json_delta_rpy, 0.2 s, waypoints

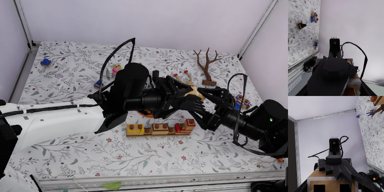R 215 -48 263, 53 85 3, -14 12 -98, 74. L 218 -9 273, 19 -97 -14, 12 -12 99, 63. Camera -122 206 699, 62 -18 -77, -10 -98 15

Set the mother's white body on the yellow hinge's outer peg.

{"right": {"grip": 0.68}, "left": {"position": {"x": -0.1, "y": 0.0, "z": -0.2}, "rotation": {"roll": 0.1, "pitch": 0.0, "yaw": -0.1}, "grip": 0.53}}
